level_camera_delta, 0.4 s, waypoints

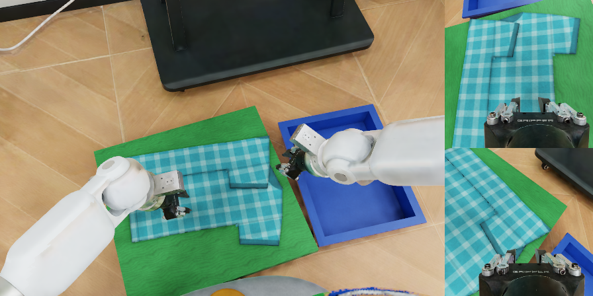R 144 1008 500, -31 86 41, 55 -19 82, 32. L -83 1039 399, 35 91 23, 18 18 -97, 32. Camera 1208, 0 88 47, 100 0 0

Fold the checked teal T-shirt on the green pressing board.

R505491515483548504499 L568521470479500497501
